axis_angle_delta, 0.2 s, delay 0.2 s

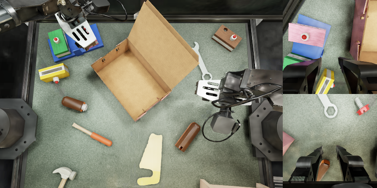R 106 -221 84, 1 2 -100, -18 -98 -3, 29. L 277 201 118, 0 1 -100, -76 -64 0, 30. Camera -1 2 712, 18 1 -98, 1 -100 0

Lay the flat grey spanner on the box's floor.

right position: 4.5 -2.6 -2.1; rotation: -0.12 0.00 0.99 12.0; gripper: 3.0
left gripper: 3.0
